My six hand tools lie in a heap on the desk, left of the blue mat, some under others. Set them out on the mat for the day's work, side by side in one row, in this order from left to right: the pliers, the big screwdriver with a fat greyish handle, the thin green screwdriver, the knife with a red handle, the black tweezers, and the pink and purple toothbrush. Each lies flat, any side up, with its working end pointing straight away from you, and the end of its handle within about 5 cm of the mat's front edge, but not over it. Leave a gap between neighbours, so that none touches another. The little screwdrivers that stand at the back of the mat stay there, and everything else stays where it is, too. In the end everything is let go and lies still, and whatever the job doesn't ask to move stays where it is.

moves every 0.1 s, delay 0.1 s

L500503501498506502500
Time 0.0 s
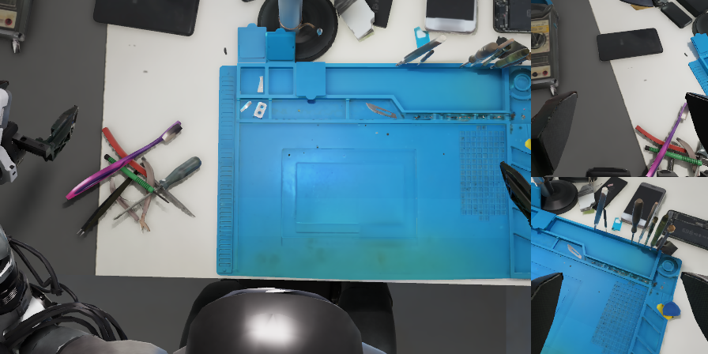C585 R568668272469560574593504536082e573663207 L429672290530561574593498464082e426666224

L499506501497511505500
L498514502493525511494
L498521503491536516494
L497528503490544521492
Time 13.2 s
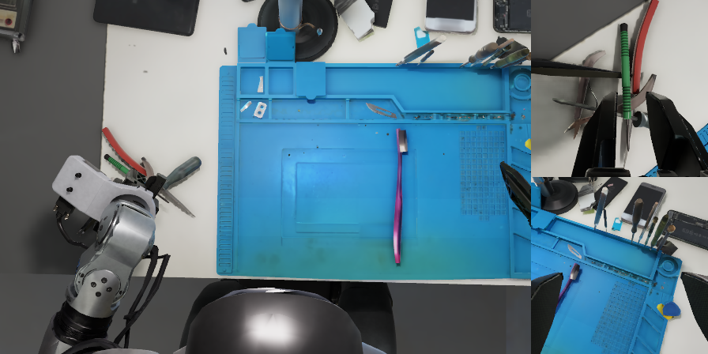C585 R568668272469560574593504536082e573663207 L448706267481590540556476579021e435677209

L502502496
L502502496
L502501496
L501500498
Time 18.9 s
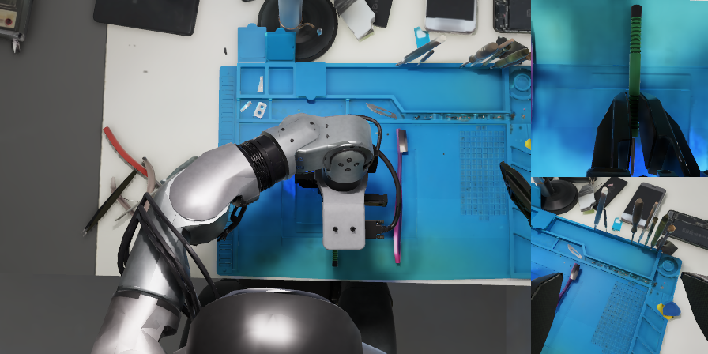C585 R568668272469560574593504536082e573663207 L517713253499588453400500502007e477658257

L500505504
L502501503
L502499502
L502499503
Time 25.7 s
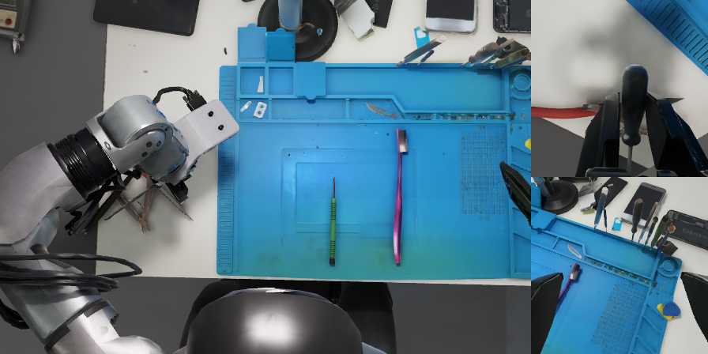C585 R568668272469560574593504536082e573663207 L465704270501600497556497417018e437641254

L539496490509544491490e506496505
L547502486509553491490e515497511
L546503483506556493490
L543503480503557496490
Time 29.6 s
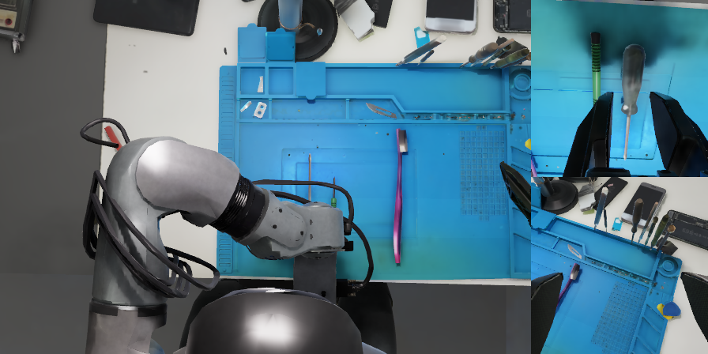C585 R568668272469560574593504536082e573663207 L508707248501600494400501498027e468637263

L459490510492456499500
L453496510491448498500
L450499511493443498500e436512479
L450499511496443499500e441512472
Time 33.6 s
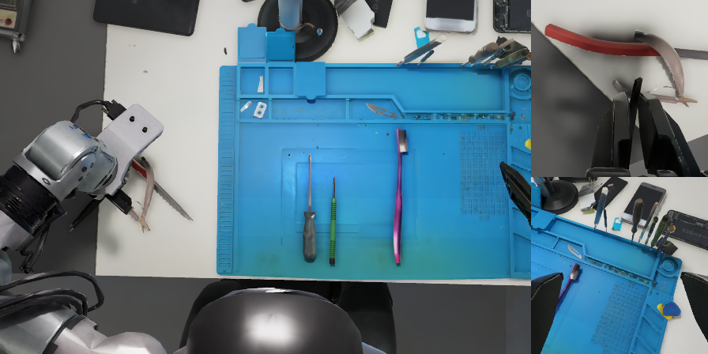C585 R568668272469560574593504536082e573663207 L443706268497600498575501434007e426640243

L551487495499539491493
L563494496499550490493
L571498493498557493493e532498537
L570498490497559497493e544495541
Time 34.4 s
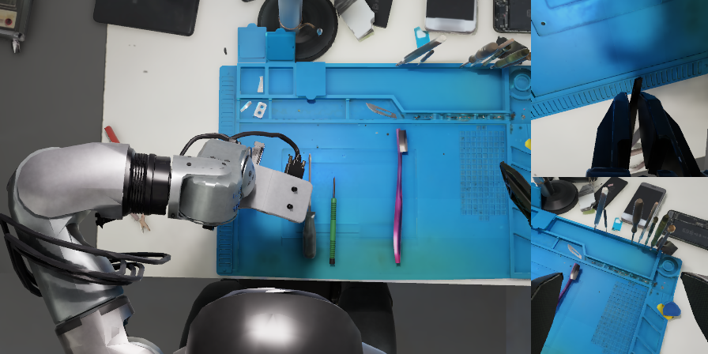C585 R568668272469560574593504536082e573663207 L488700260502599487465489407007e451637261

L568503487505557500493
L569504486508557500493
L567506481513555500493
L565507479517553500493e564505477
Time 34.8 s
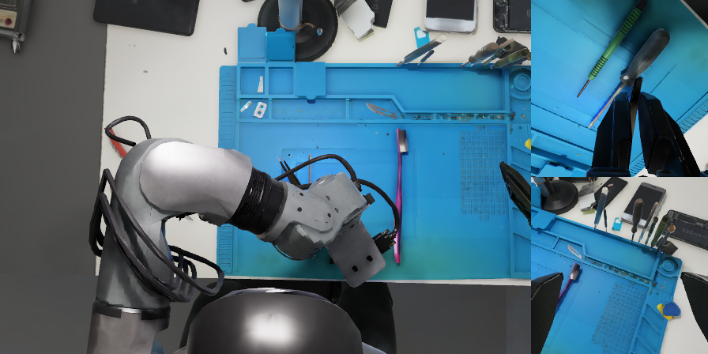C585 R568668272469560574593504536082e573663207 L513702252496600494412493453007e476635262

L550506483516540499493e548506477
L539504490514529498493
L520507499509514498493
L509513501505507499493
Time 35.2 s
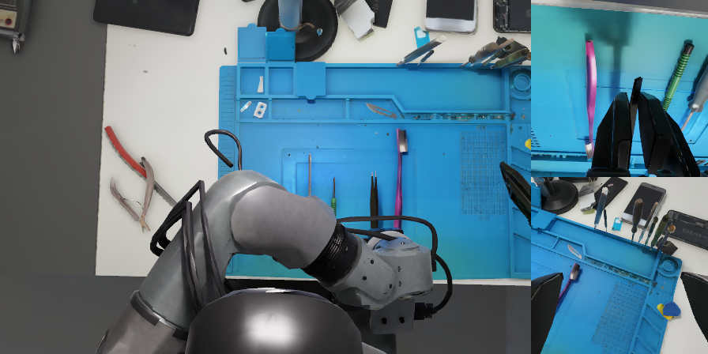C585 R568668272469560574593504536082e573663207 L530705244498599511400499498007e492637254

L502521505
L501527502
L501523503
L501516504
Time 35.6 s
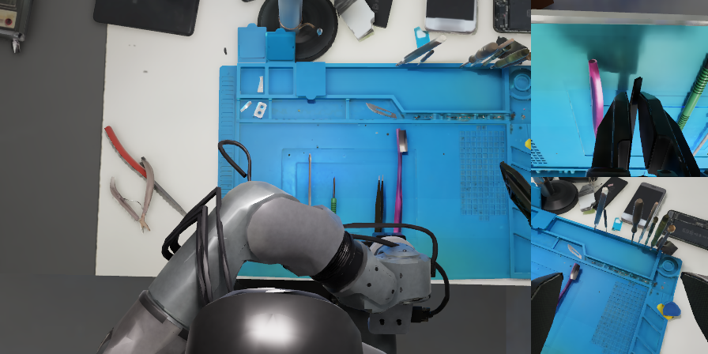C585 R568668272469560574593504536082e573663207 L531713244499599513400499501007e495641252

L501507504
L501503502
hold
hold
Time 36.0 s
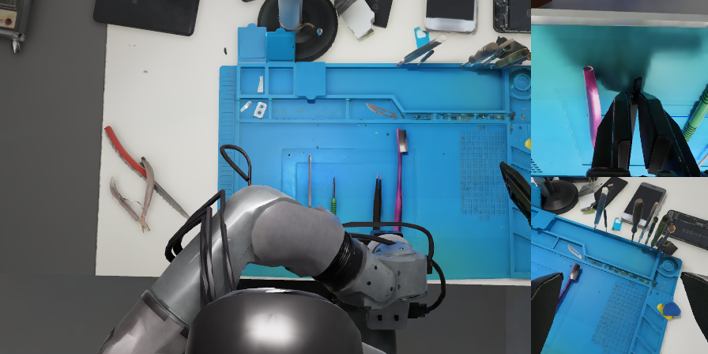C585 R568668272469560574593504536082e573663207 L531715245499599514400499501007e495643251

hold
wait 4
L500499501500500500514
L500499501500500500510
L500499501500500500507
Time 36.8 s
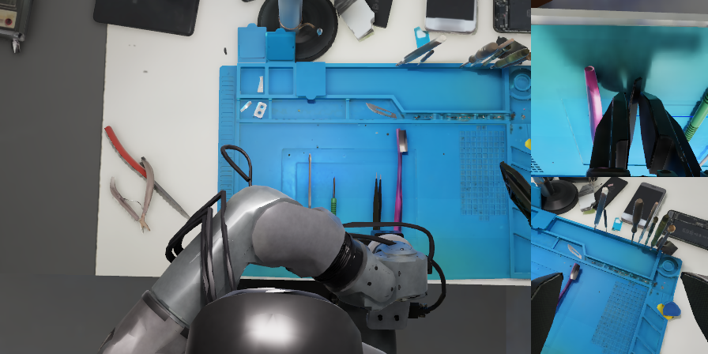C585 R568668272469560574593504536082e573663207 L531716245500599514400499501013e495643251

hold
hold
hold
L500493499
L500486499
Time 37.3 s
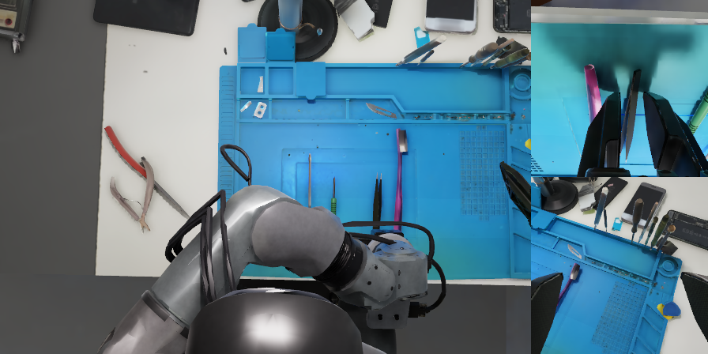C585 R568668272469560574593504536082e573663207 L531715245500599514400500501017e495643251

L497474497499498500500
L495466496497496501500
L481473500488484500500
L469483504480474500500
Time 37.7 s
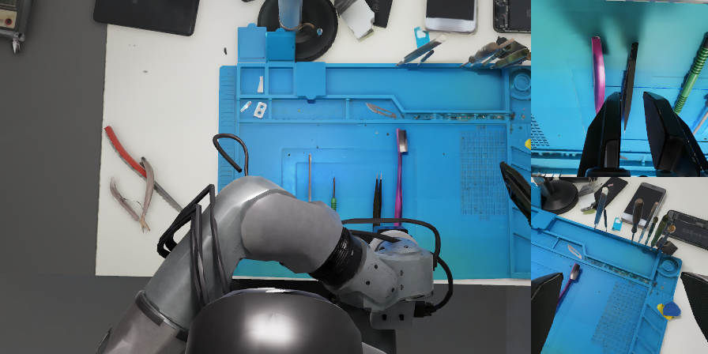C585 R568668272469560574593504536082e573663207 L530706247500599514400500498017e491638254

L453494510473460496500
L447498509470455493500
L443500508473449489500
L446499504477449488500e410523491
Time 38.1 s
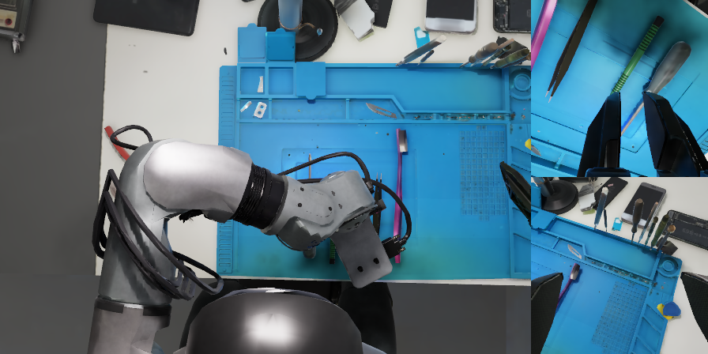C585 R568668272469560574593504536082e573663207 L513704254506599485414497449017e469639262

L447498501484447488500e414521475
L448496503490446489500
L450494503495445491500
L451495503497444492500
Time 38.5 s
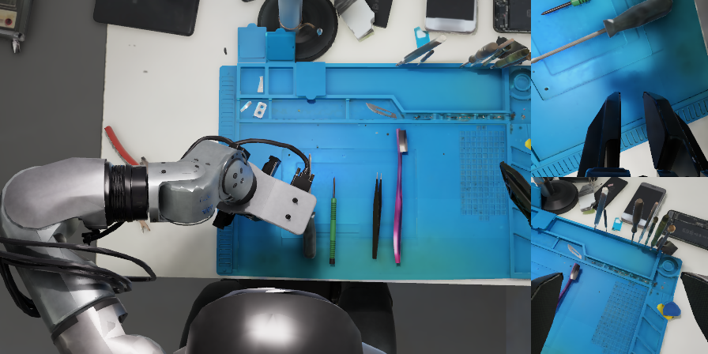C585 R568668272469560574593504536082e573663207 L491705258531593481467492406017e439645254

L454495503499444494500
L455494505501443495500
L458494505502443497500
L458494505503442499500e487474458
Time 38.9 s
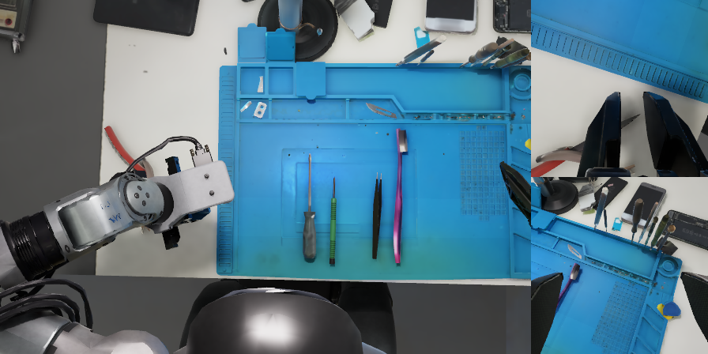C585 R568668272469560574593504536082e573663207 L470705260539592508536493407017e422641236

L460497503501443501504
L461499503500444503500
L471505504498457504500
L478514497493469503500
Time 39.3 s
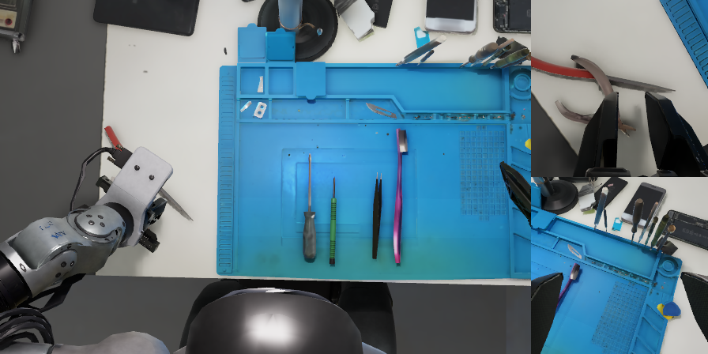C585 R568668272469560574593504536082e573663207 L455704262522592532586498449020e419633225

L488513494493483502500
L493508494495492501500
L498504494497497500500
L499503494497499500500
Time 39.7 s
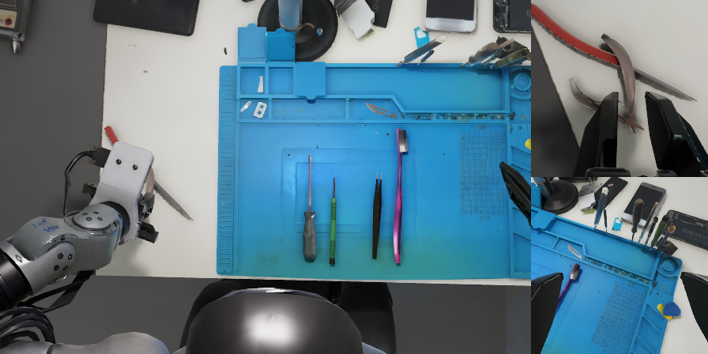C585 R568668272469560574593504536082e573663207 L451707263513594532594499466020e419634225

L500503493497499500500
L500503493497499500500
L500503495
L501501497
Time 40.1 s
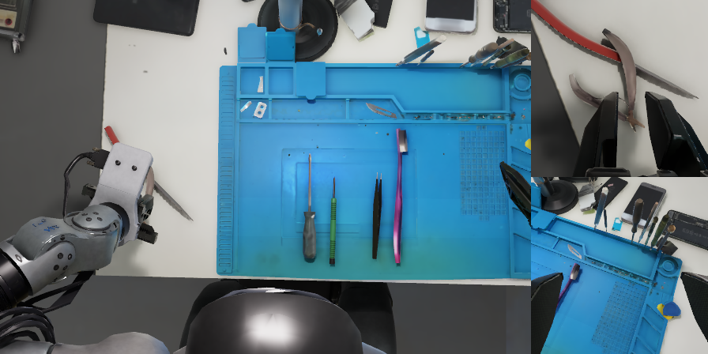C585 R568668272469560574593504536082e573663207 L451707262512594531595498467020e419634225

L501501498
hold
hold
hold
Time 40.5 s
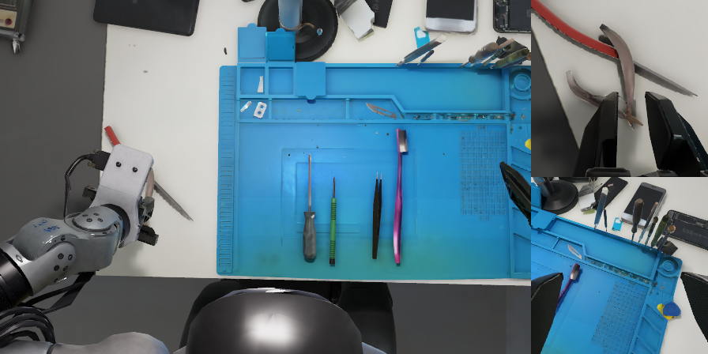C585 R568668272469560574593504536082e573663207 L451708261513595530595498468020e419635226

hold
L500505502498497501500
L501510503495494502500
L500516505494494502500
L498519507496494503500
L497518506498496502500
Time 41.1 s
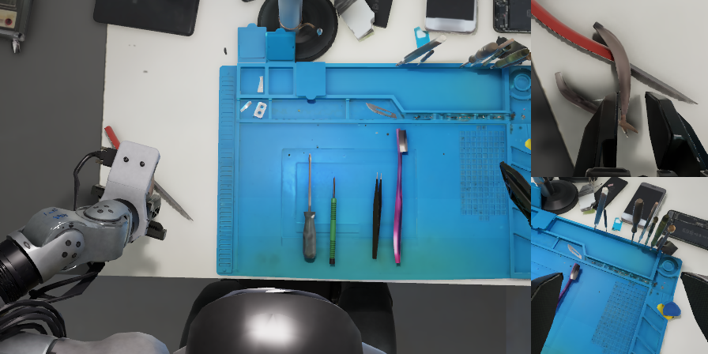C585 R568668272469560574593504536082e573663207 L452712261510596526596497472020e419639228

L497514506
L500500500500500500500
L500500500500500500500
L497494498
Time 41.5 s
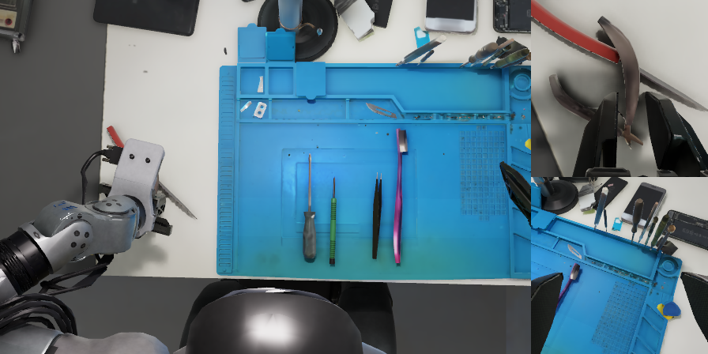C585 R568668272469560574593504536082e573663207 L452715262509597524597498474020e420643230

L502498501
L500498501
L500498502
L500498502
L500498502
L500499502
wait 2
L501501502
L503503503501501500500
L503505503501502500500
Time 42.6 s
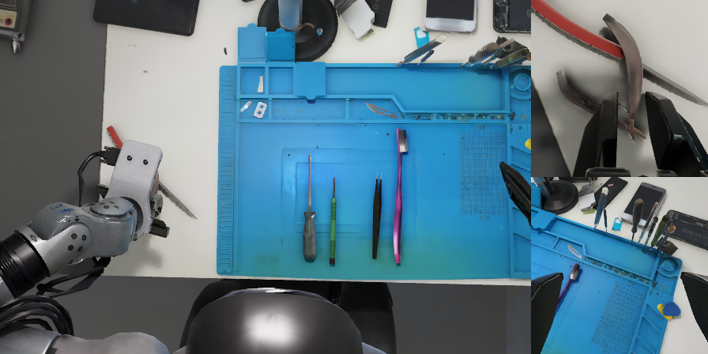C585 R568668272469560574593504536082e573663207 L452714261509597524596498474020e419642229

L502507502
L499505502
L499503500
L499502499
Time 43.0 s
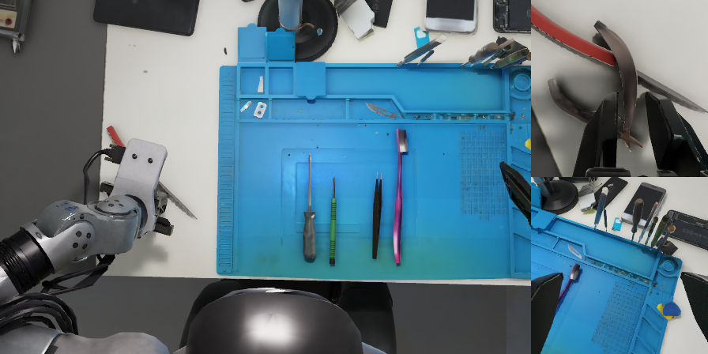C585 R568668272469560574593504536082e573663207 L453715262510596524596497473020e420644230

hold
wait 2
L500501500500501501480
L500501500500501501480
L500501500500501500491
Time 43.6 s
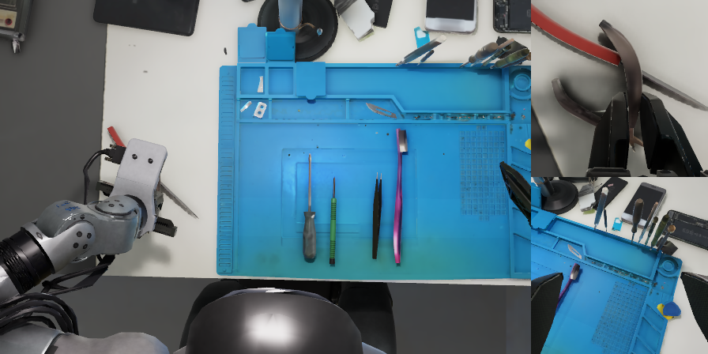C585 R568668272469560574593504536082e573663207 L453716262509597524596498472009e420644230

L500501500500500500491
L499501500500500500491
L499494500501500500491
L499488500503500499491
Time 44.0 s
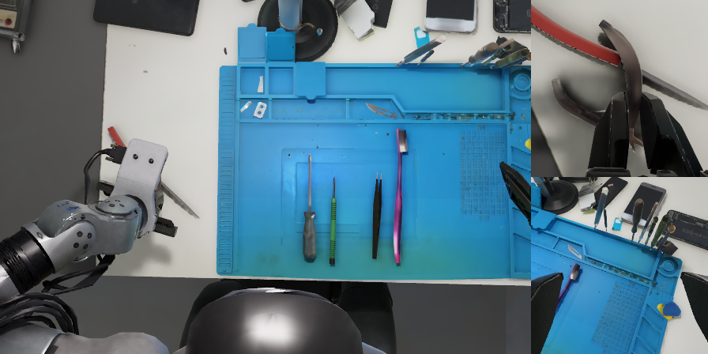C585 R568668272469560574593504536082e573663207 L453716262509596525596498472010e420643230

L501472500508500498491
L504459502512500496491
L508461501513510495491
L515470500511520494491
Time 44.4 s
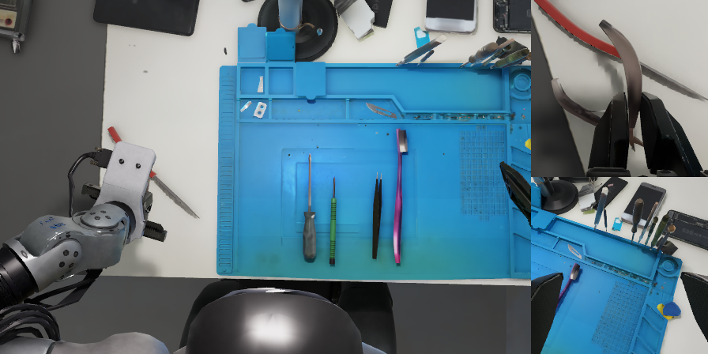C585 R568668272469560574593504536082e573663207 L451706262510594533596500471010e419635226

L519484499509538497491
L520492498508549499491
L520498496507557502491
L517498497508558503491
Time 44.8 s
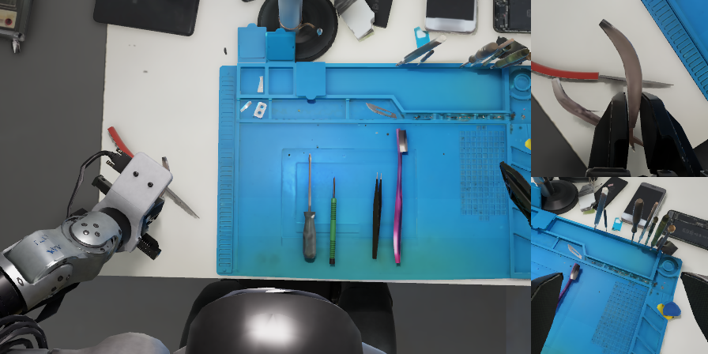C585 R568668272469560574593504536082e573663207 L459701261531589533574499433010e419630223

L517499498508559504491
L517499498508559504491
L517499498509559506491
L515500497509558507491
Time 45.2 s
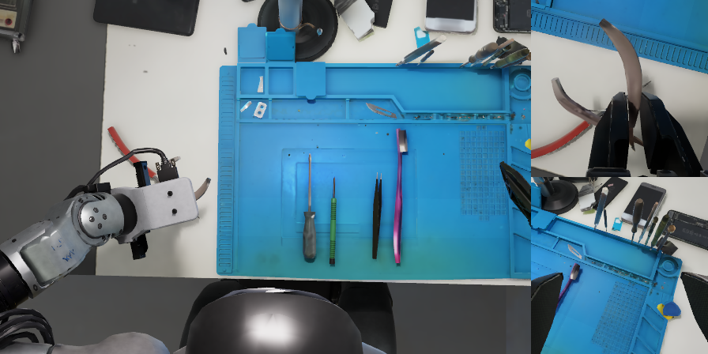C585 R568668272469560574593504536082e573663207 L466701259547588511513506401010e419634226

L516501497510558508491
L515503496510558508491
L514504495510557509491e510532522
L513505495511556508491e514531524
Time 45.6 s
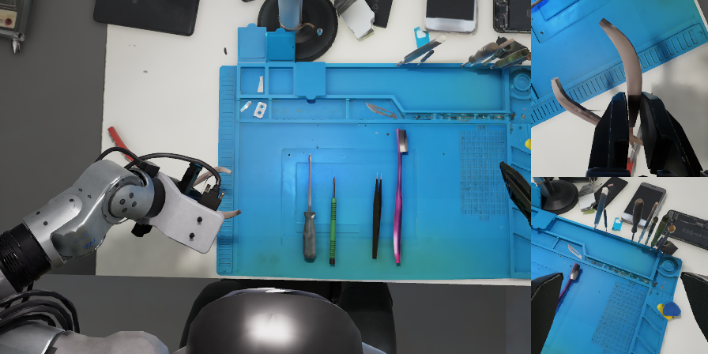C585 R568668272469560574593504536082e573663207 L474701257541590489445515418010e421643233

L515503498513556507491
L513502499514556507491
L516503497513556506491
L516504495512555506491
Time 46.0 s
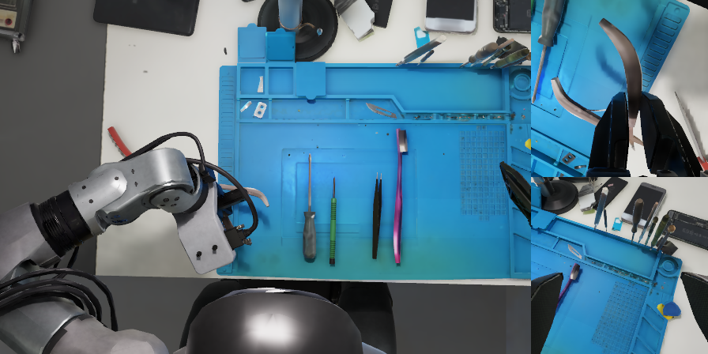C585 R568668272469560574593504536082e573663207 L481702255524595480405519473010e428653242

L516503496513554504491
L516502496513553503491e529494529
L512501498510542501491e523489523
L509502497506531500491
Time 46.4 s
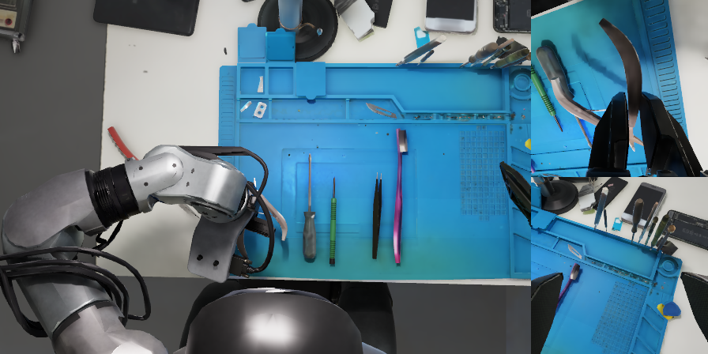C585 R568668272469560574593504536082e573663207 L487703254509599486409514538010e438655252

L503510496502516500491
L503514499501507499491
L502521501e504505501
L502526501e505507500
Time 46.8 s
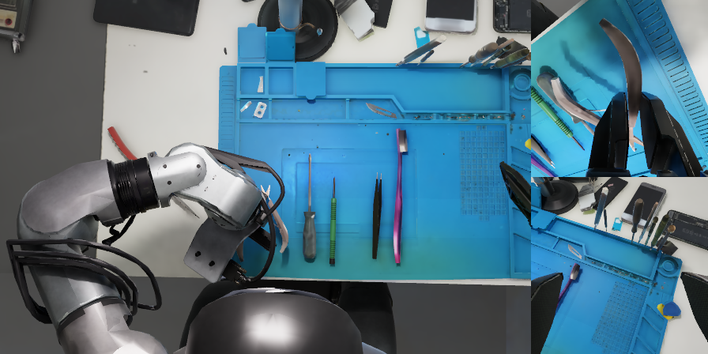C585 R568668272469560574593504536082e573663207 L488707253506599487418512556009e442655254

L501522501
L502515502
L502506501
L502501501
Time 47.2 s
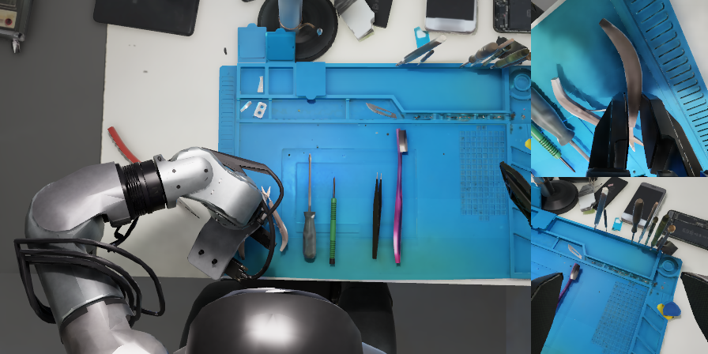C585 R568668272469560574593504536082e573663207 L488715253506599488418512556009e443657254

L502499500
L503498500
L503498500
L503498500
L502498500
L502498500
L502498500
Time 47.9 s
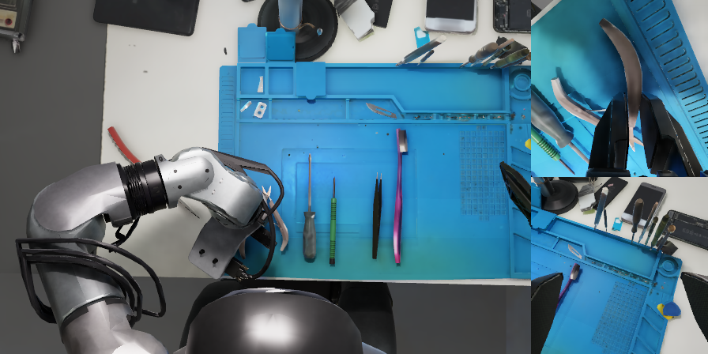C585 R568668272469560574593504536082e573663207 L488715253506599488418512556009e443657254

hold
hold
hold
hold
L500500500500500500514
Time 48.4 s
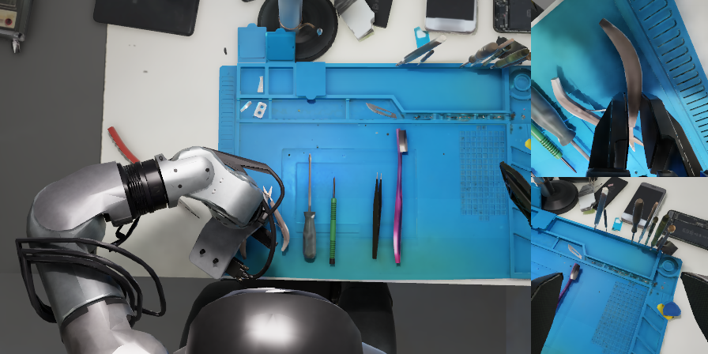C585 R568668272469560574593504536082e573663207 L489715253507599487418513556009e443657254

L500500500500500500510
L500500500500500500508
hold
hold
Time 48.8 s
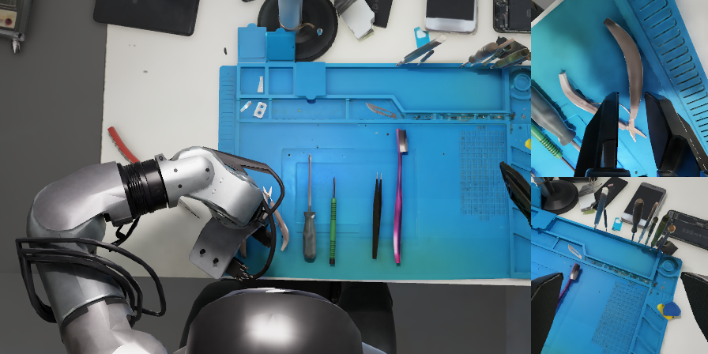C585 R568668272469560574593504536082e573663207 L489715253507599487418513556019e443657254

hold
L500494500
L500488501
L498475502500498501500
L496467502499496501500
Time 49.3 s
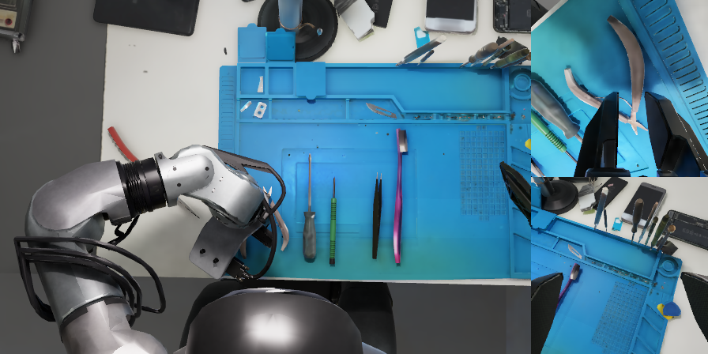C585 R568668272469560574593504536082e573663207 L489712254507599488418513556019e443655255

L493472501495484502500
L491482501491473504500
L487493503487459504500
L485497505485451504500e481490488
